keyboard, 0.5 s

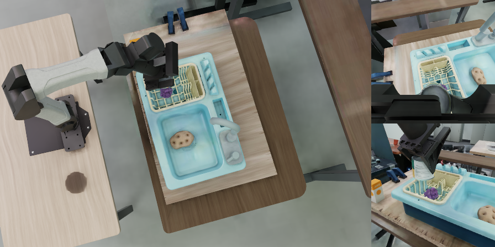R -68 1074 321, 61 79 2, 2 1 -100, 65. Camera 1224, 1 99 15, 100 -1 0

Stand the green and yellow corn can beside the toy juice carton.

> a6 f1 w56 q3 x40
